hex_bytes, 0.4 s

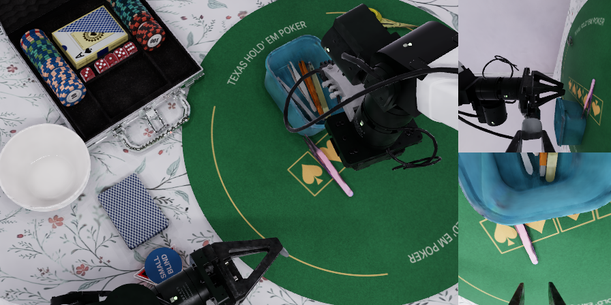R 207 802 312, -3 100 -3, 93 4 36, 21. L 85 742 173, 86 0 51, 0 100 0, 17. Camera 879, 5 93 36, 100 -5 0

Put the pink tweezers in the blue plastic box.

6E27F993A7FA8456D6C51800800800800800800D6B
